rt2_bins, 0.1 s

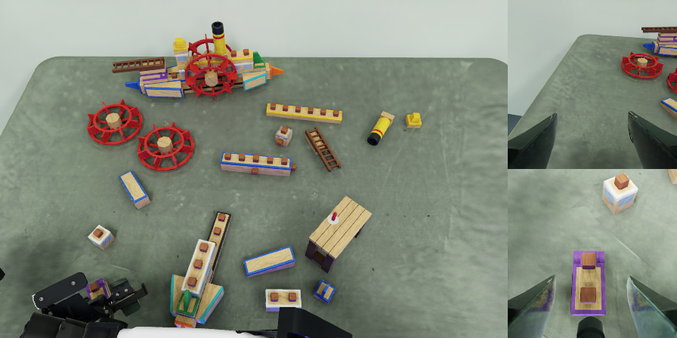R 178 265 54, 60 35 -72, 50 -86 0, 57. L 216 429 195, 93 19 -33, 21 -98 1, 59. Camera -7 -8 715, 57 0 -82, 1 -100 0

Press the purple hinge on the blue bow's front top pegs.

0 128 128 128 128 128 128 87 128 128 128 128 128 128 80
